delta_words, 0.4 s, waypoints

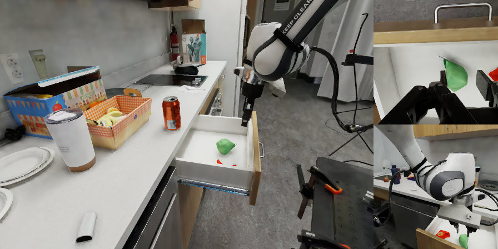R 220 345 671, -6 99 11, -32 9 -94, 44. Camera 546, -2 46 89, 100 4 0

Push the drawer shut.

R right 68 up 3 near 27 tipaway 2 ccw 1 tipleft 1 close 34
